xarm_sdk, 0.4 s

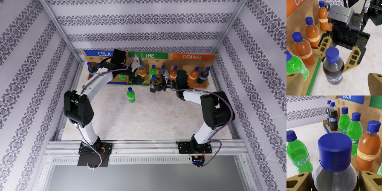R 390 -65 166, 36 91 -19, 93 -37 -5, 54. L 382 0 246, 9 -89 -44, -99 -11 3, 76. Camera -104 1 848, 49 1 -87, 0 -100 -1
right.set_servo_cartesian([390.0, -65.1, 166.2, -165.4, -78.7, 53.7])
right.set_gripper_position(480)
left.set_servo_cartesian([381.9, -0.2, 245.9, 176.0, -63.7, -79.8])
left.set_gripper_position(671)

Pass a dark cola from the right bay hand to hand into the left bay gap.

right.set_servo_cartesian([382.8, -54.4, 184.9, -175.8, -81.7, 71.3])
right.set_gripper_position(118)
left.set_gripper_position(678)
